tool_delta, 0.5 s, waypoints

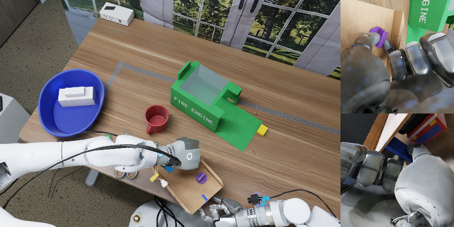R 111 991 190, -68 13 72, 73 -3 69, 7, tips -50 -153 229, -49 -168 230, -23 -142 136, -2 -144 133, 17 -151 126. L 46 927 311, -8 86 51, 95 -8 29, 6, tips -73 155 215, -73 170 216, -45 148 126, -24 150 123, -4 157 116. Camera 1034, 0 89 46, 100 0 0

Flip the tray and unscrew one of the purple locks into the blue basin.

R500496498501500501493t500501500i500500500 L498499499520498462494l500500500
